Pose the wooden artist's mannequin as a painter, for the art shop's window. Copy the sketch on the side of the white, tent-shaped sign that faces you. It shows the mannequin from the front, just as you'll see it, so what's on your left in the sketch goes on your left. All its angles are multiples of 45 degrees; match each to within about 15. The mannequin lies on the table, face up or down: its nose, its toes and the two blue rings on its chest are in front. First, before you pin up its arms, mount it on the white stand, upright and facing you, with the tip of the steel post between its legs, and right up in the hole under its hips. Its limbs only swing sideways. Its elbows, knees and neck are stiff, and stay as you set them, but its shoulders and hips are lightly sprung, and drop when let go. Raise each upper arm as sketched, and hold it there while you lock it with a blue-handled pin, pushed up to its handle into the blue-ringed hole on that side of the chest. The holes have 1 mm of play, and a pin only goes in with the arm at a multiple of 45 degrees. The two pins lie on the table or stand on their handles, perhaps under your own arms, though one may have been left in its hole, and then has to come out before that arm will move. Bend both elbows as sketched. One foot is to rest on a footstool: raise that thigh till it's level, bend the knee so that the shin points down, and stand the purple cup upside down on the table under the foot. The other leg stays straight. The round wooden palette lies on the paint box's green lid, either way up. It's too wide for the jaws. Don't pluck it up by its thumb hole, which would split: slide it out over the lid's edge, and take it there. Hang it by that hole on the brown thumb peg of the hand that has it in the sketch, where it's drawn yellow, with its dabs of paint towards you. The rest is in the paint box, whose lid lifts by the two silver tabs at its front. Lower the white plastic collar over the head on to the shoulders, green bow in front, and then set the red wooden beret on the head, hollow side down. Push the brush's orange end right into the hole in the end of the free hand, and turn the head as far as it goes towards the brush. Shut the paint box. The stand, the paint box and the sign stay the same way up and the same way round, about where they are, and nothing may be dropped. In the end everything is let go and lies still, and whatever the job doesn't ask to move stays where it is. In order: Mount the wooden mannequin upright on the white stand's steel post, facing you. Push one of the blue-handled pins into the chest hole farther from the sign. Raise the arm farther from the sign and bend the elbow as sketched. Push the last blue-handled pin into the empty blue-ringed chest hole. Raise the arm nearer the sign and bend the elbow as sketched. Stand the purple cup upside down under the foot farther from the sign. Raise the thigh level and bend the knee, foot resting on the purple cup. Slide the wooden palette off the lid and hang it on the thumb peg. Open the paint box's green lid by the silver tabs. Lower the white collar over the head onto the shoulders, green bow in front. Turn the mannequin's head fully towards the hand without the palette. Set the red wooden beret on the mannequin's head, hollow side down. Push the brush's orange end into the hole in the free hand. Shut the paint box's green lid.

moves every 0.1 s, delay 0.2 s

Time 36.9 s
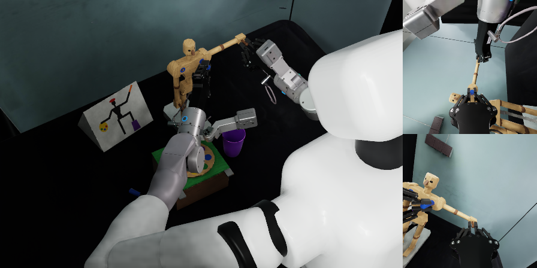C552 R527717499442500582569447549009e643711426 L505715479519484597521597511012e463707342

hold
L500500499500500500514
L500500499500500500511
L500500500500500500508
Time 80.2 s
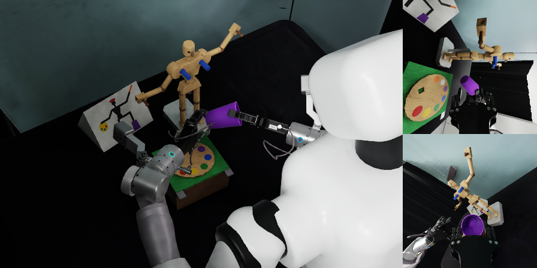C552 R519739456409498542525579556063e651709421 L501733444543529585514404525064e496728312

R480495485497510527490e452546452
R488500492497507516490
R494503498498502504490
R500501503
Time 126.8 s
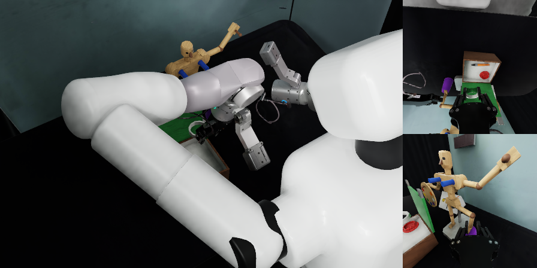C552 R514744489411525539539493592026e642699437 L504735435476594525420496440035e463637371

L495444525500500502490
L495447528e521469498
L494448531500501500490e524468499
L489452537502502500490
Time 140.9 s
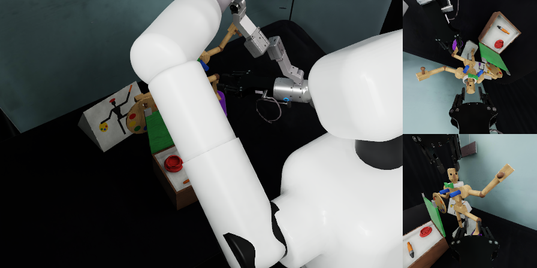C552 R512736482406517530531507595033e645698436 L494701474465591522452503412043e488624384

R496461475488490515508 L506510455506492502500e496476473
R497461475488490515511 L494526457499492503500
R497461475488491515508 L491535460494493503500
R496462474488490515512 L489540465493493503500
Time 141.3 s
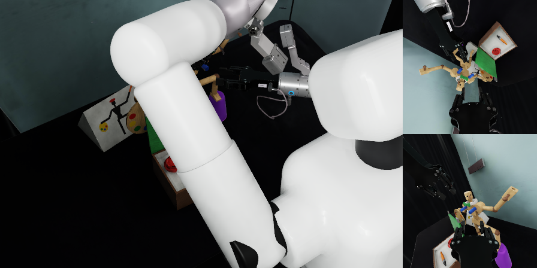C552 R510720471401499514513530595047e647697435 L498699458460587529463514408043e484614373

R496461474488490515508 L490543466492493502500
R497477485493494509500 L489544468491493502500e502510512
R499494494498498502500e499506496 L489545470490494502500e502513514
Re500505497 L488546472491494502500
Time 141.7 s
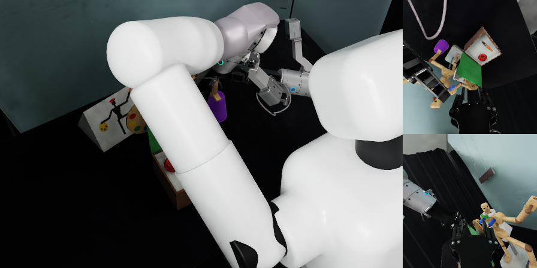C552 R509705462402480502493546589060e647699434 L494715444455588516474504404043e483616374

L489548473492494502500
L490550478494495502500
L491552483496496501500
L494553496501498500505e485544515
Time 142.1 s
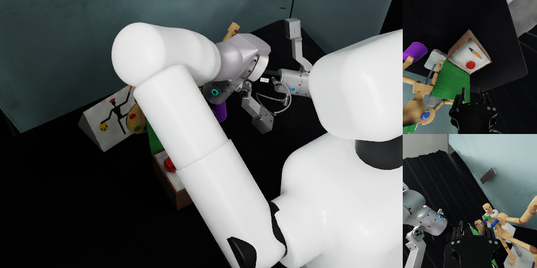C552 R509704461402479502492547588060e647700433 L489733433451587502483493402043e482624380

L497552508505499499505e482550512
L502534504503499498500
L502512499
L500501501
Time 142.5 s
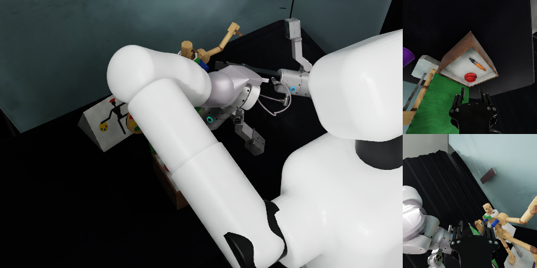C552 R509704461402479502491547588060e647700433 L486752432451587503486495401047e478638385

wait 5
L500504502501500501500
L500508502502500502500
L497511501
L494512500e491516499
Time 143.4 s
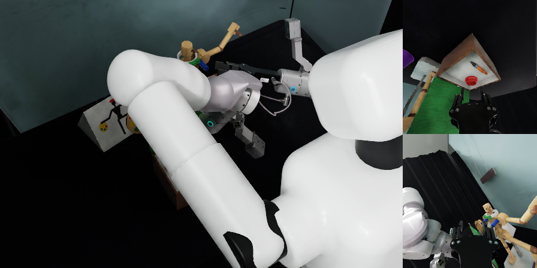C552 R509704461402479502491547588060e647700433 L487754433451587505486497401047e478641386

L493511500e489517497
L497510497
L497507499
L497506500
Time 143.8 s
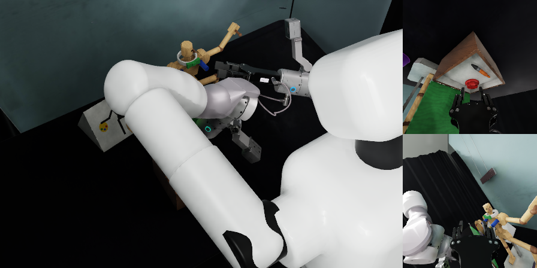C552 R509704461402479502491547588060e647700433 L485758434450586505485497401047e476646386

L496507500
L495507499e494511497
L496505499e493510497
L500503498
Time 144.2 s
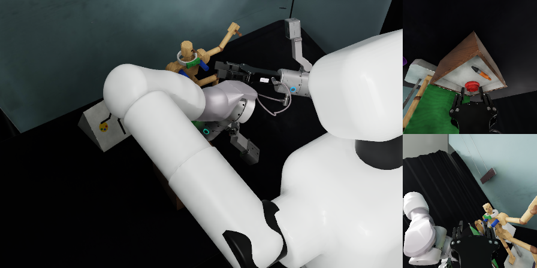C552 R509704461402479502491547588060e647700433 L483761434450586505485498401047e475649386

hold
L500500500500500500481
L500500499500500500481
L500500500500500500487
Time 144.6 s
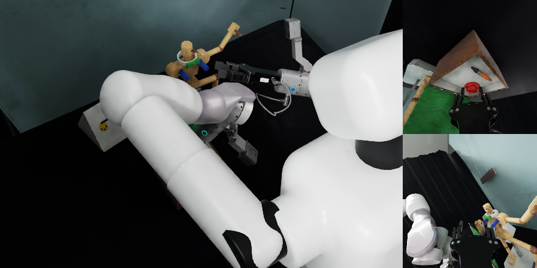C552 R509704461402479502491547588060e647700433 L483762434450586505485497401045e474651386

L500501500500500500491
L500501500500500500491
L500500500500500500492
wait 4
L500486500
L501471499501500498490
L504465501507500488490
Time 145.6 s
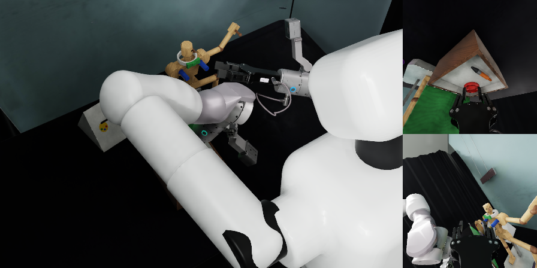C552 R509704461402479502491547588060e647700433 L483761434450586505486497401038e472650384

L506467500512500478490
R487497482496499510500 L506470498514499473490
R475495464492497519500 L507472497514498472490
R481501471494497512500 L507473499514498472490
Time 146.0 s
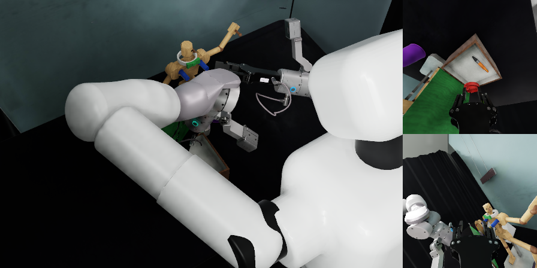C552 R508703460403476502490547588060e646701433 L486749433470594515486511402038e461645370

R494504491498499503500 L506473501515498472490
R501501503 L504474504516498472490
L503474505516498473490
L502473507516497473490
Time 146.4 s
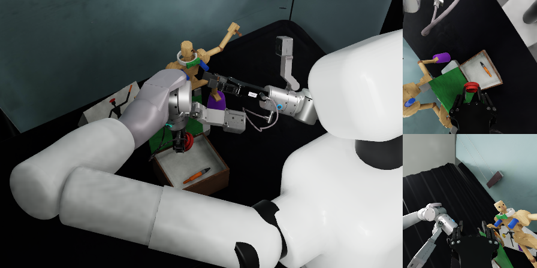C552 R503703452407463501481550585060e639709431 L490738434509593535496535406038e448650343

L501473509516497474490
L499474511516497474490
L499474512516497474490e502520478
L498475513516496474490e502519486
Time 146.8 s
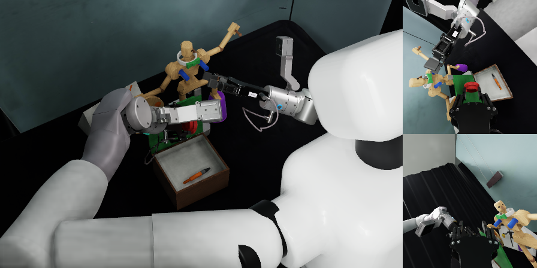C552 R503703452407463501481550585060e639709431 L493725438542572555516554417038e446658324

L499475513516496474490
L499476513516496475490
L499476514517497475490
L501476515517497475490
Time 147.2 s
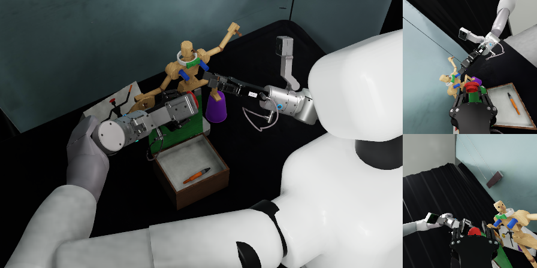C552 R503703452407463501481550585060e639709431 L494712444561535571542562434038e446665320

L501477516516497474490
L501488509508499485490
L501501503501500497490
hold
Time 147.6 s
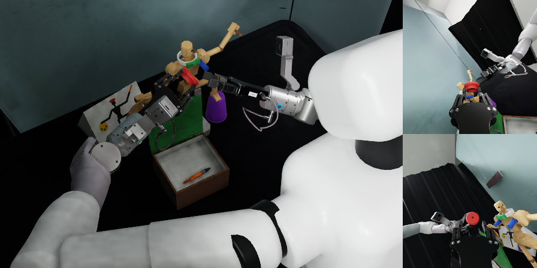C552 R503703452407463501481550585060e639709431 L494701450563495578566556450038e446671325

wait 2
R495499502498500500500
R491497505497499501500
R488496503
R488496501
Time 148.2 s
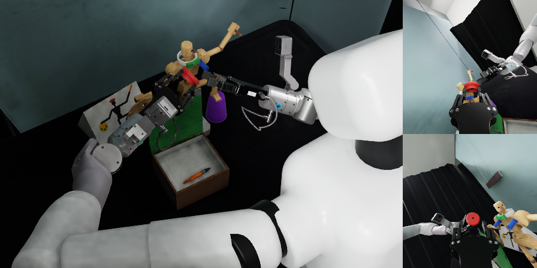C552 R502702453407463501481551584060e638709431 L494701450563494577567556450038e446672326

R489496499
R491497499
R492499499
R492500499
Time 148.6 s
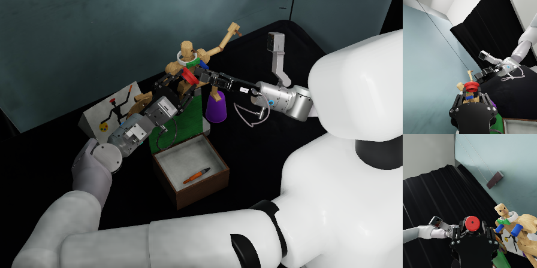C552 R498700454408462501480552583060e634710432 L494701450563494578567556450038e446672326

R492499498
R493499498
R495500498
R497502499
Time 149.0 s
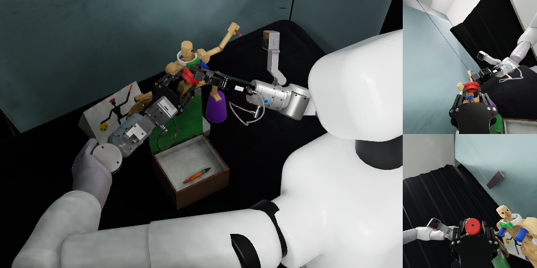C552 R495699454408462501480552583060e632710432 L494701450563494578567556450038e446672326

R499502499
R499502499500500499480
R499502498500500499480
R500502498500500500488
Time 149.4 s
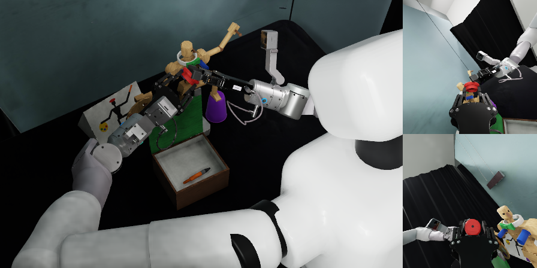C552 R494699454408462501480552583057e631710432 L494701450563494578567556450038e446672326

R500501498500500500492
R500501498500500500492
R500501498500500500492
hold
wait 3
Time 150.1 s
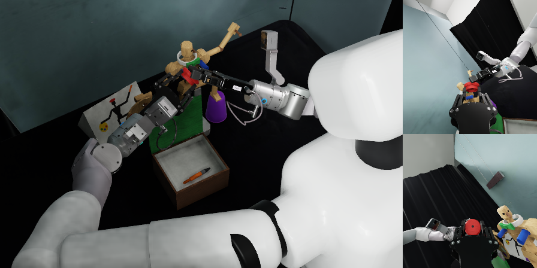C552 R494699454408462502480552583049e631710432 L494701450563494578566556450038e446672326

L500500500500500500514
L500500500500500500514
L500500500500500500510
hold
hold
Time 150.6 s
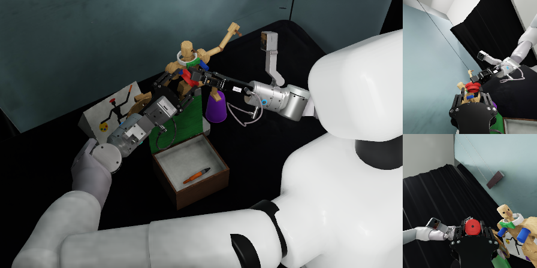C552 R494699453407462502480552583049e631711432 L493701450563494578567556450048e446672326

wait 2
L498500495
L495501492
L492501492
L491503494
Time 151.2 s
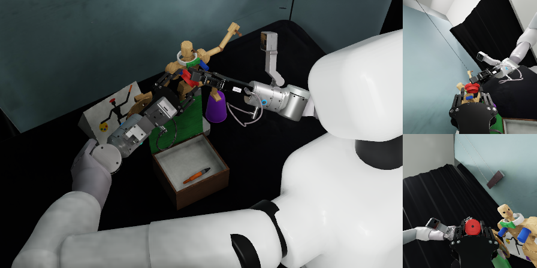C552 R494699453407462501480552583049e631711432 L494701449563494577566556450049e446671326

L492503494
L492503494
L491503494
L493503496
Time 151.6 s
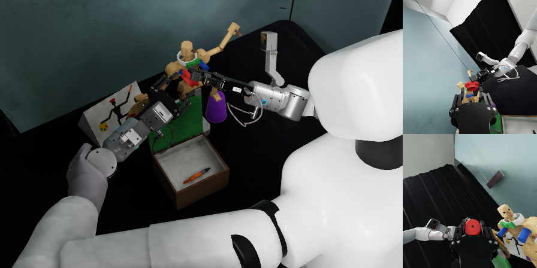C552 R494699453407462501480552583049e631711432 L492701446564494577566556450049e446671323

L495503498
L496503499
L496502500
L496502500
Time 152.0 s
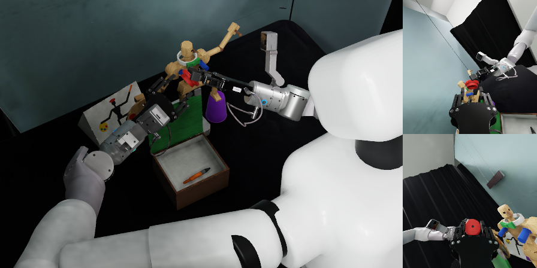C552 R494699453407462501480552583049e631711432 L490701445564494577566556450049e447671322

L496503500
L497502500
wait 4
R497494511508500489490
R495487522515501479490
R497478527519502476490
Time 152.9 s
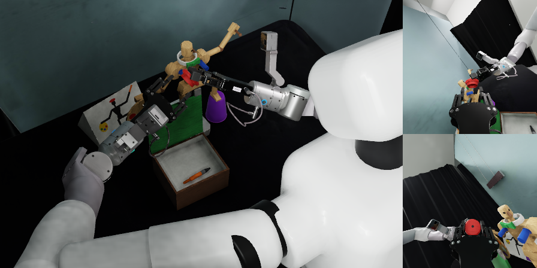C552 R493700454406465501482551584049e631709433 L490701445563494577566556450049e447671322

R497479524519502476490
R496479524519501476490
R496479525518501476490
R496480526518502477490
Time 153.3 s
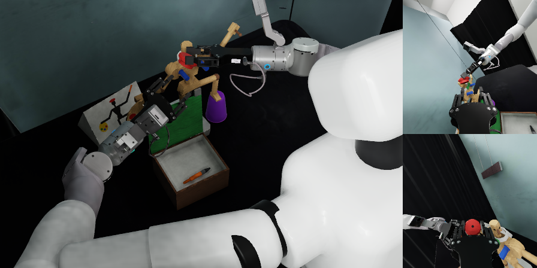C552 R491694464400501499499533594049e634694443 L490702445563494577566556450049e447671322

R496482527519502476490
R494493521517501477490
R493502517515500478490e470474510
R496513509508500486490
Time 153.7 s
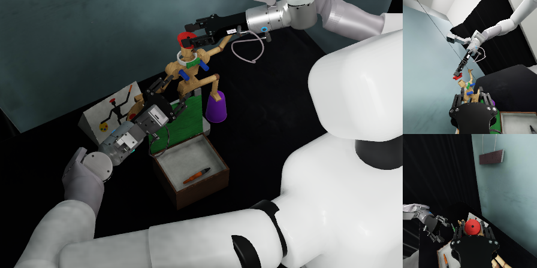C552 R490689474407536506509507599049e629679450 L490702445563494577566556450049e447671322

R497514502502500496490
R500514501
R500509500
R500503499
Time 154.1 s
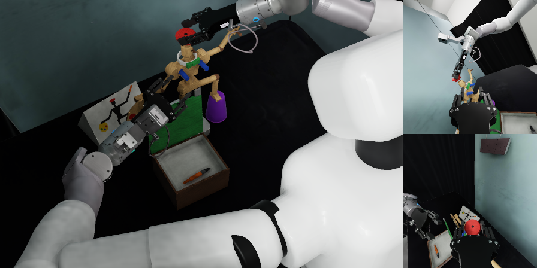C552 R488692477414549510509495599049e622674452 L490702445563494577566556450049e447671322

R500503499
R500502500
hold
hold
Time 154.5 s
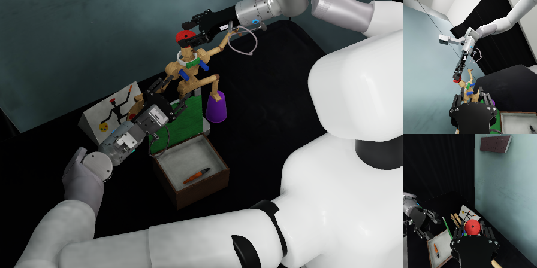C552 R488693478414550510509495599049e622674452 L490702445563494577566556450049e447671322

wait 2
R500503499
R500506499500499499490
R500507499
R500505500499500499490
R500505500
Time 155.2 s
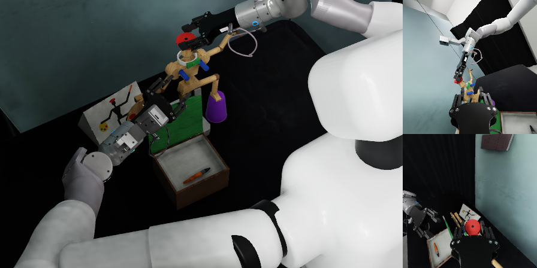C552 R488695477414550510508495600049e622675452 L490702445563494577566556450049e447671322

R500507500
R500505500
hold
hold
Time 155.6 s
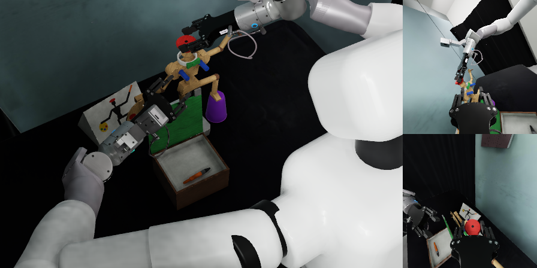C552 R488697477415551509508496600049e622675452 L490702445563494577566556450049e447671322

hold
hold
R500501500500499499514
R500501500500499499511
R500500500500500500507
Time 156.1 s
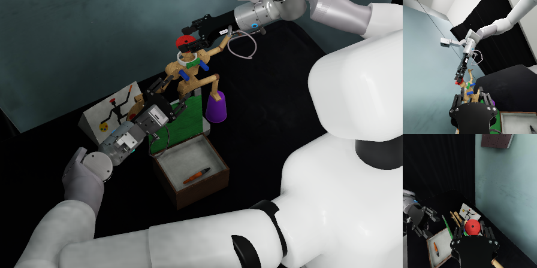C552 R488697477415551509508496600050e622675452 L490702445563494577566556450049e447671322

R499497500
R499497499
R500499500
hold
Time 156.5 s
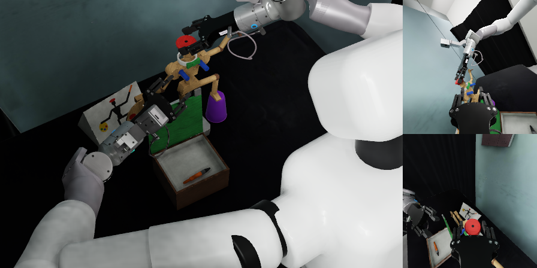C552 R488698477415552509508496600059e622675452 L490702445563494577566556450049e447670321

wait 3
R512492499 L503516495490499505500
R524485498 L506531489479498510500
R518489500 L508532485477498511493
R506496501 L509530485477499512493
L509531485477499512490
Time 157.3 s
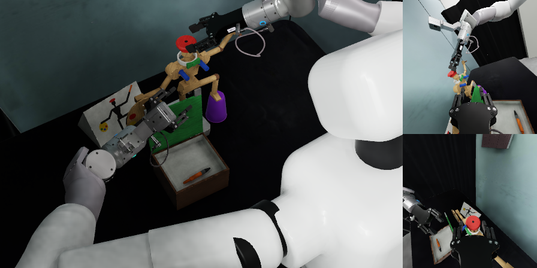C552 R493694477415551509508496600059e626674452 L490712442560516578563550441048e447668318

L509529486477499512494
L510531486477499512492
L510531487477499512495
L511532486476499512492
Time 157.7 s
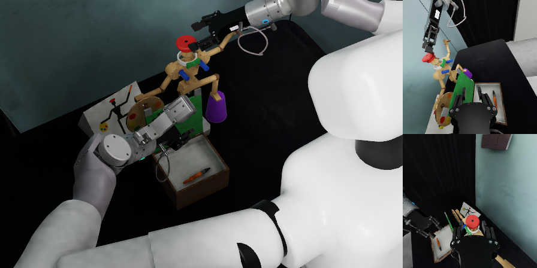C552 R494694477415551509508496600059e627674452 L493727436551553567557537427038e447664316

L511531487477499512494
L511532487477500512492e498501540
L511533487476500511495e500503546
L510532488476499511493
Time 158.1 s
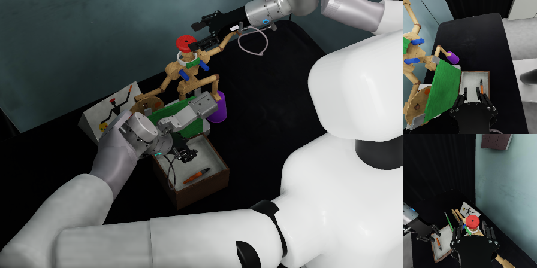C552 R494694477415551509508496600059e627674452 L495743430537582544555519419029e446662327

L510533488476499512495
L507519493487500507500
L504505499497501501500
hold
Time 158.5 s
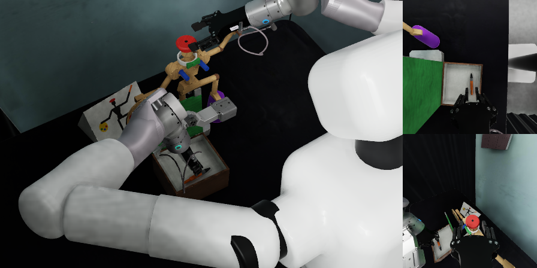C552 R494694477415551509508496600059e627674452 L498756424522596515556500417023e447663345

hold
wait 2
L499504502499502500500
L498509504498502499500
L499512504
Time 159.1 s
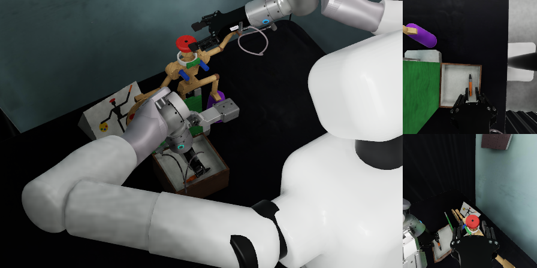C552 R494694477415551509508496600059e627674452 L498757424522597513555499416022e448663348

L501513502
L503513501
L503510502
L502507501
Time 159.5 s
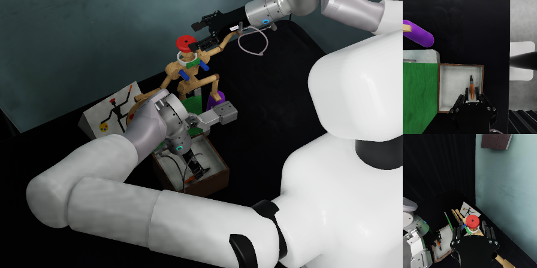C552 R494694477415551509508496600059e627674452 L498761425523597511554497416022e449664350

L502506501
L502507501
L502508501
L501506501
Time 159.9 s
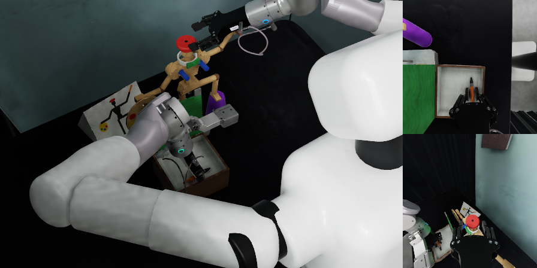C552 R494694477415551509508496600059e627674452 L499764425523597511554497416022e449666352

L502505500
L501504499
L501504499500501500486
L501505499500501500486
